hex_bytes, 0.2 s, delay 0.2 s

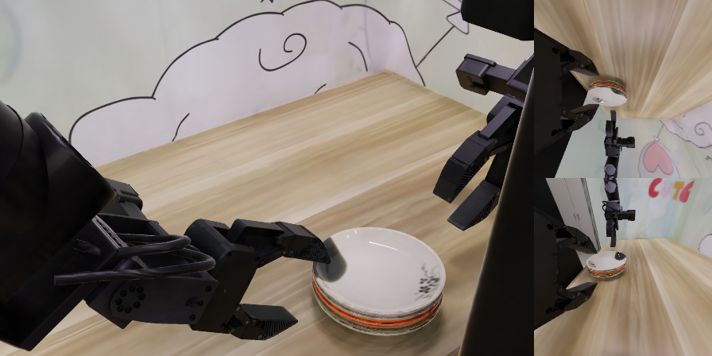R 225 448 604, -67 56 -49, 46 83 33, 69. L 38 447 471, 66 57 49, 46 -82 34, 69. Camera 534, 0 55 83, 100 0 0

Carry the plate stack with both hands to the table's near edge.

7F98017FE80080080052E80180280780080080055B
